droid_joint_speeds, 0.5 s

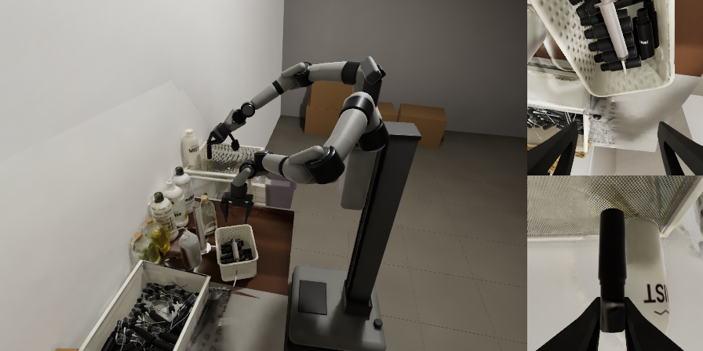R joints -80 28 -95 -62 -61 -7 -20, 635 -190 266, 74 -2 -68, 5 100 3, 18. L joints -59 59 -75 -117 -32 58 -79, 409 274 221, 4 35 -94, -100 -4 -6, 64. Camera 194 1086 982, 12 -82 -56, -99 -14 0

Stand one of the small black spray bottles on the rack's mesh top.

[0.10, 0.23, 0.04, 0.36, -0.22, -0.20, 0.48, 1.00, 0.00, 0.00, 0.00, 0.00, 0.00, 0.00, 0.00, 0.27]
